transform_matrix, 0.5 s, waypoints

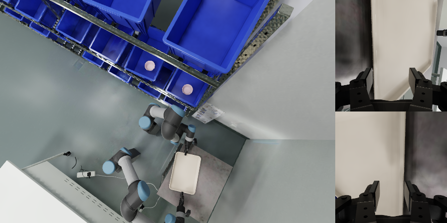R 690 -76 49, -30 64 -70, 30 -64 -71, 32. L 487 264 51, 37 -76 -53, 23 -48 85, 46. Camera 256 268 1509, -11 15 -98, 79 61 0
right matrix: 0.906 0.296 -0.303 0.690 0.424 -0.638 0.643 -0.076 -0.003 -0.711 -0.703 0.049; gripper: 0.032
left matrix: 0.901 0.230 0.369 0.487 0.434 -0.481 -0.761 0.264 0.003 0.846 -0.533 0.051; gripper: 0.046

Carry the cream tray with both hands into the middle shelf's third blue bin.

right matrix: 0.909 0.292 -0.296 0.690 0.416 -0.644 0.642 -0.074 -0.003 -0.707 -0.707 0.035
left matrix: 0.899 0.235 0.368 0.485 0.437 -0.483 -0.759 0.264 -0.001 0.844 -0.537 0.042
